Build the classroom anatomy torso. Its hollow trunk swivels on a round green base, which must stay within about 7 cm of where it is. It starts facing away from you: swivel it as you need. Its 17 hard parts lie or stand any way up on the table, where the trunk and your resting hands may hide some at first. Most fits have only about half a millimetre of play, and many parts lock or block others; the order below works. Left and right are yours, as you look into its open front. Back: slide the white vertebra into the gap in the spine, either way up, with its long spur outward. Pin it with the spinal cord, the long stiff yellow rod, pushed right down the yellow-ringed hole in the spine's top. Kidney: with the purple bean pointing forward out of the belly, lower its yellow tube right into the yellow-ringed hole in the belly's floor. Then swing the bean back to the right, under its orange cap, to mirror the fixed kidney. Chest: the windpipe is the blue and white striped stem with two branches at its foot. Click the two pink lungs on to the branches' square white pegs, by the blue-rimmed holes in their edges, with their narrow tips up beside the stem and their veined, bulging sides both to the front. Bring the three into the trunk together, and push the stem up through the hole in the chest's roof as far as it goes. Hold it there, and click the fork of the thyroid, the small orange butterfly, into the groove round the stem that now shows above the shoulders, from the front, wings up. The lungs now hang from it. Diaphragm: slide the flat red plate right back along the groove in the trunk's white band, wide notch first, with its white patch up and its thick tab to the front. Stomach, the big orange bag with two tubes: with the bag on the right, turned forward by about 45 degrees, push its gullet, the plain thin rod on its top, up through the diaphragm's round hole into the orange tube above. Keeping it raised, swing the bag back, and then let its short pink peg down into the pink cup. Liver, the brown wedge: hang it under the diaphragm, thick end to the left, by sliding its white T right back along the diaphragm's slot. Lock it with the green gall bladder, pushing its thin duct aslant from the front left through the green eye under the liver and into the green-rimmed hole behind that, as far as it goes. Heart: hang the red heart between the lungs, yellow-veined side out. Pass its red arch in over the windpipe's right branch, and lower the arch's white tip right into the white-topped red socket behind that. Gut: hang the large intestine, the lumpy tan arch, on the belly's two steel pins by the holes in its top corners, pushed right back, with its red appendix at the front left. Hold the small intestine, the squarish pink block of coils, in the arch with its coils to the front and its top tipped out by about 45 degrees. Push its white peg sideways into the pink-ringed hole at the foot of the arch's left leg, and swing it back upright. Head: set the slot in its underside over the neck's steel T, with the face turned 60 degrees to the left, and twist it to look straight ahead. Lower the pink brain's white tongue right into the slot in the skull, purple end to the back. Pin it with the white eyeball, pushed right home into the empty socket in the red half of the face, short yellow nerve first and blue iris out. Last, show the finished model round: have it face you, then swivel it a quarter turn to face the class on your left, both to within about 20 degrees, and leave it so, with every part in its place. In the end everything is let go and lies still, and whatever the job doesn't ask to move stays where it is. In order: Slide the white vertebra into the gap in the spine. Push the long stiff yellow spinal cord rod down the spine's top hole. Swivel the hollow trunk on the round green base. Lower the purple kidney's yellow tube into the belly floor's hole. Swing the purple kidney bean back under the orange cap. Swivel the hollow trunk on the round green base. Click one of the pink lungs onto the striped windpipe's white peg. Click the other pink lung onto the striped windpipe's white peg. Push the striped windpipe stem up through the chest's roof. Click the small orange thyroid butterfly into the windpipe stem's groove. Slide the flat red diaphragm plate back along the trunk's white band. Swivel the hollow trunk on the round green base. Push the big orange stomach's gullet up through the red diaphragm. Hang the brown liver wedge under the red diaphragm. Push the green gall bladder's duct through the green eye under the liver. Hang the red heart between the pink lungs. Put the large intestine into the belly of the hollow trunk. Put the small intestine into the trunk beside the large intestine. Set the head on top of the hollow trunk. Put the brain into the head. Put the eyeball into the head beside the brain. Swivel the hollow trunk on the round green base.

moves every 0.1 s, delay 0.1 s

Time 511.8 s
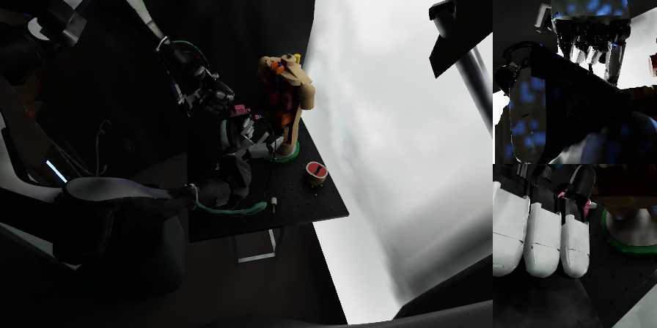C549 R511618387577549541548496412074 L472598409523414454565549442053

R490464500499505495507 L487507495512506498500
R491467501499504495505 L488507496511505498500
R491467502500504494505 L489508499511504497500
R492465503500506494500 L490511500513505497500
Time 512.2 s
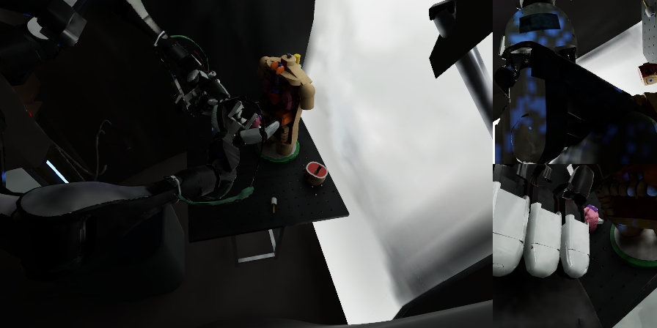C549 R508606388583543536543492410078 L467602407516422440562555444053

R493468504500505495500 L491509500511504498500
R493467506500505495500 L493510501511503497500
R494465506500506494500 L492513502513503497500
R495467505501505495500 L493512503512503497500
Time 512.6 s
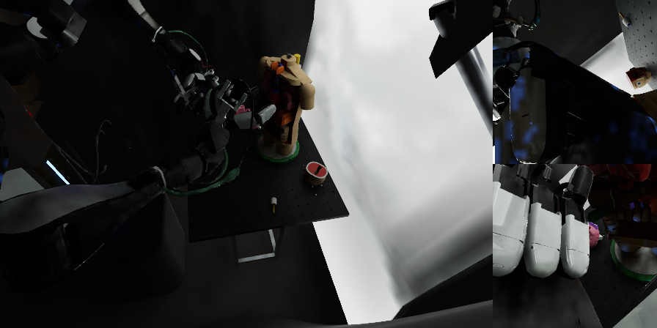C549 R506596389587538530537489408079 L464606407511430429561561449053

R496481503501502497500 L494514506513502497500
R499494500 L495518507516502496500
L496521511518502494500
L498520513518502494500
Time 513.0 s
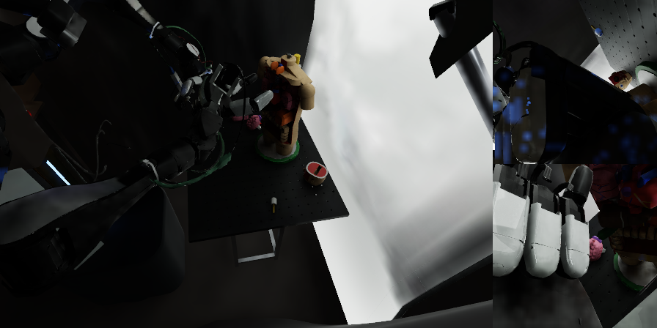C549 R504587391590534527533488406079 L461614409504448415562569461053

L501520516518500494500
L502520517518500492500
L504519519518500492500
L506518520518499492500
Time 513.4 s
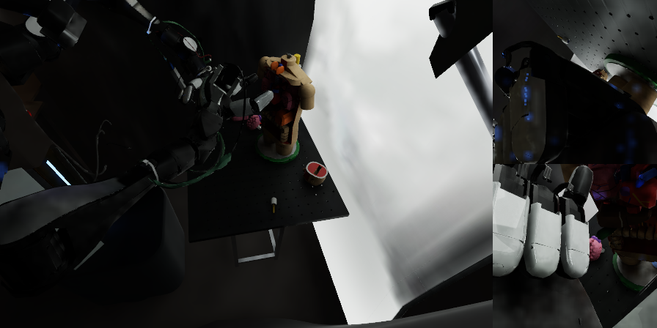C549 R504587391590534527533488406079 L461622415499471404567571478053

L509517522517499491500
L510516523517499491500
L512514525517499491500
L514513527517499490500
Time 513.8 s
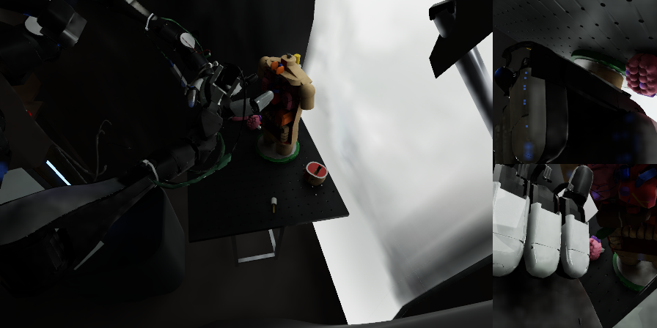C549 R504587391590534527533488406079 L463629423498494400575566495053

L515511527516498490500
L516510526516498489500
L517509527516499489500
L518507527515500489500
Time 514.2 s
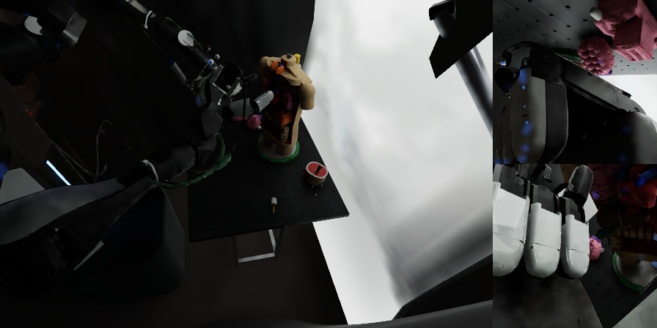C549 R504587391590534527533488406079 L469634433500517401583555509053

L519506526515501488500
L521505526515500488500
L521503524514500488500
L521503524515501488500
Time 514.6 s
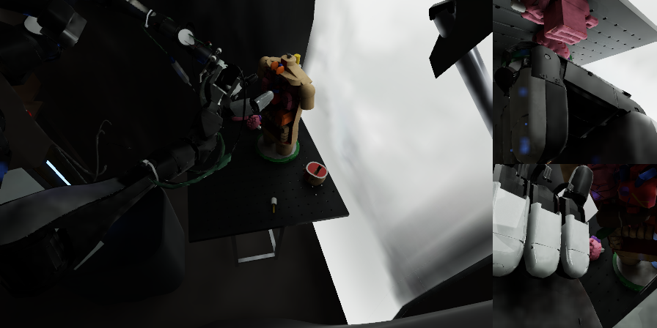C549 R504587391590534527533488406079 L476637444503537407591538518053

L521502522514502488500
L521502519514503489500
L514501511508502493500
L512502509507503494500
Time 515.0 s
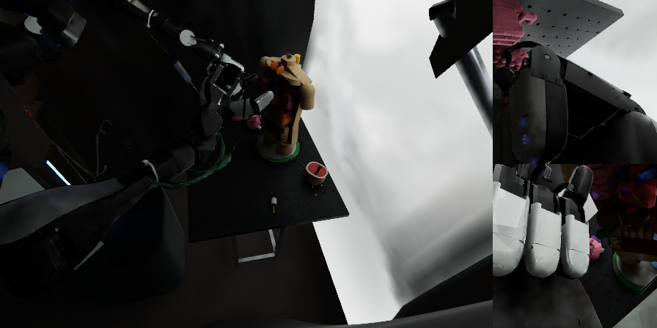C549 R504587391590534527533488406079 L483638452507554416595520522053

L513503509508504493500
L513503510509504493500
L508503508507503495500
L507503506505502496500
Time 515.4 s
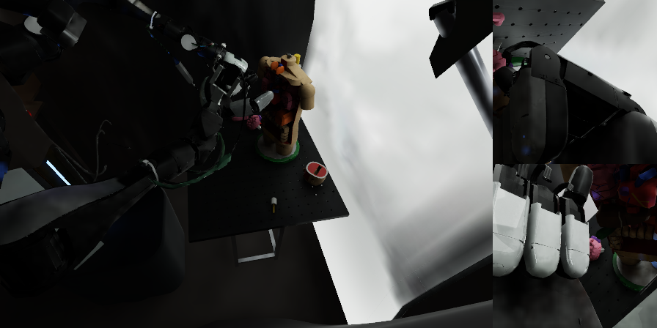C549 R504587391590534527533488406079 L487638455509561422598510519053

L507503504505503497500
L507504504505503497500
L507503504505503497500
L507503504505502497500
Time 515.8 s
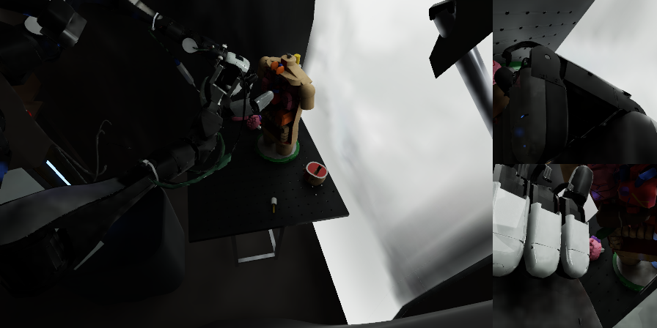C549 R504587391590534527533488406079 L490639457509566425599505516053

L507503503505502497500
L505502501502501498500
L503502500
hold
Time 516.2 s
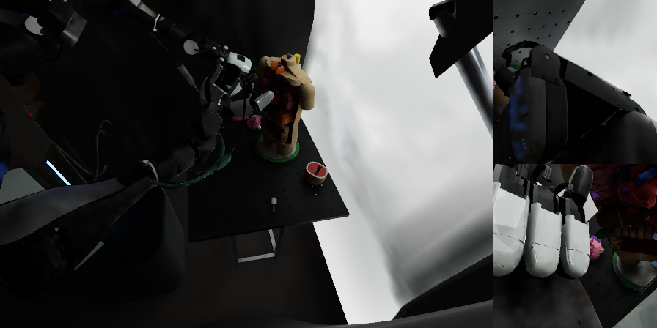C549 R504587391590534527533488406079 L492640458510569428599501514053

hold
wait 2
L500514494501500499500
L500527488503501499500
L499525486
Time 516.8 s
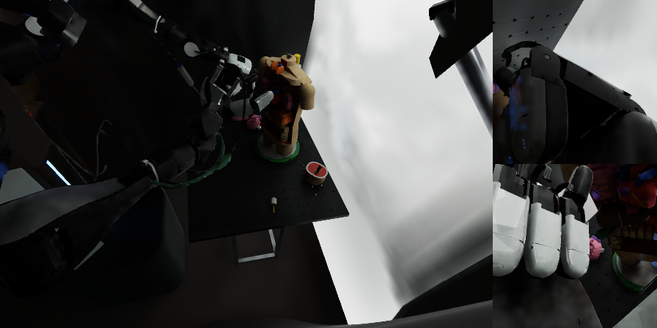C549 R504587391590534527533488406079 L492643458511571431599498515053

L500519486
L501516489
L501510494500500500466
L500504498500500500466
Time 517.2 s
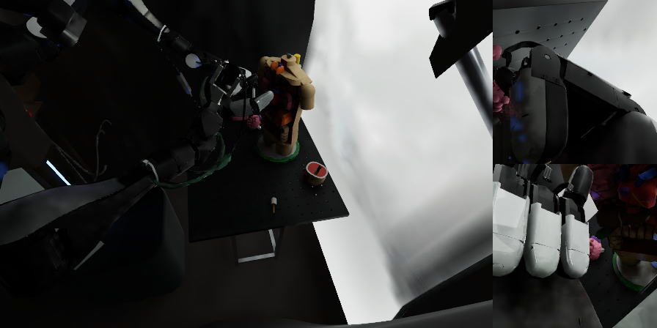C549 R504587391590534527533488406079 L492650453510571430599499513047

L500500499499499500478
L500500500500499500484
L500500500500500500484
L500500500500500500484
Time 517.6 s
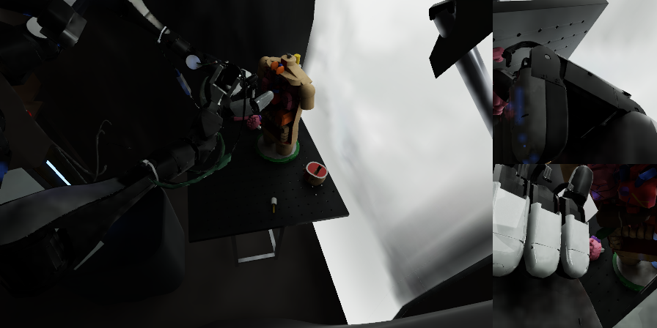C549 R504587391590534527533488406079 L492651453510571430599499514037

L500494500
L500487499
L499479502
L500473506
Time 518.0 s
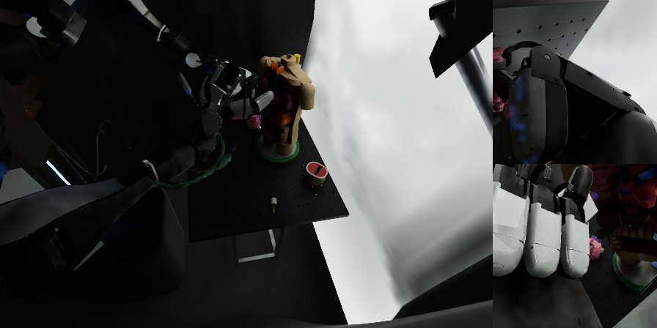C549 R504587391590534527533488406079 L492649453509572431599500513037

L500470510
L499470511
L499481507
L500492503
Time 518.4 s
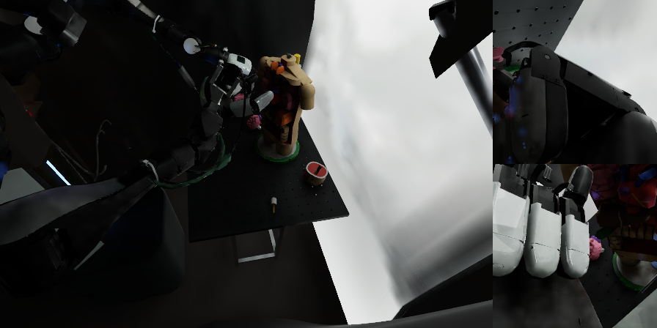C549 R504587391590534527533488406079 L492639456510572431599499514037

L500498500
hold
hold
hold
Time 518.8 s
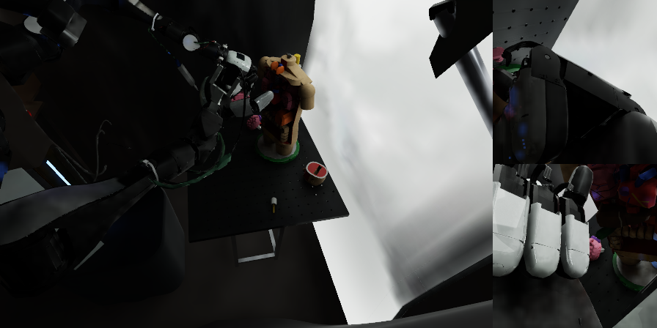C549 R504587391590534527533488406079 L492638457510572431599500515037

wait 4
L496505487493499504490
L493511473487498508490
L494510478491500506490
L493510474490500507490
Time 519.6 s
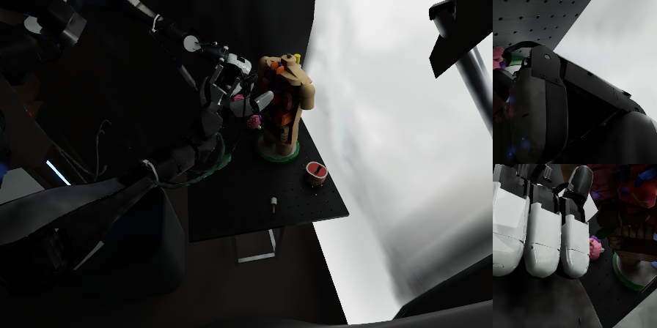C549 R504587391590534527533488406079 L491639451509564424598506516037

L491511471488499509490
L490511466484498511490
L489510463484498511490
L489508464485498511490
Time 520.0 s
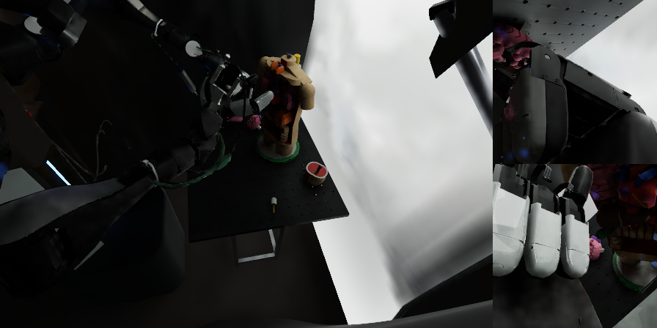C549 R504587391590534527533488406079 L487642440504550413597521516037

L489507464485498511490
L489505464484498511490
L489504464484498511490
L489503465485499511490
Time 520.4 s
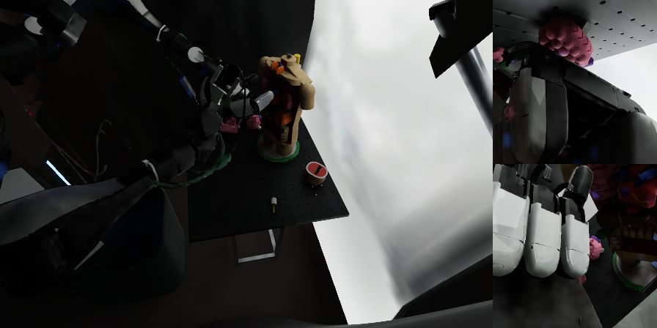C549 R504587391590534527533488406079 L484644426502530405592537513037

L489502467485499511490
L490499467485498511490
L491498468485498511490
L491497469485498511490
